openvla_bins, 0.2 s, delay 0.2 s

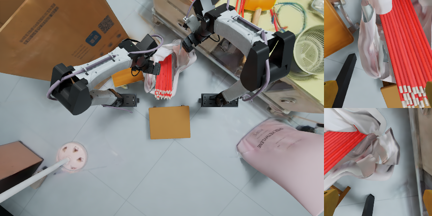R 171 -361 663, -10 -18 98, 76 -65 -4, 93. L -79 -217 695, 15 -4 99, 97 20 -14, 94. Camera 1176, -5 6 -100

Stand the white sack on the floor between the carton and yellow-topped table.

done
